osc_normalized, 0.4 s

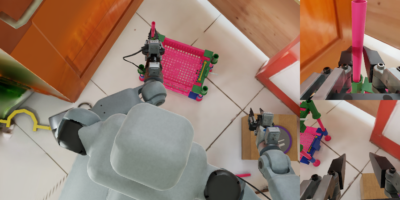R 338 -327 307, 67 24 -70, 34 -94 0, 37. L 501 179 301, 89 36 -29, 37 -93 -2, 15. Camera 1 -3 1792, 15 6 -99, 37 -93 0

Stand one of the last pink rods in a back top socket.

[0.000, 0.000, 0.000, 0.000, 0.000, 0.000, 0.28, -0.010, -0.006, -0.047, 0.014, -0.023, 0.006, 1.00]
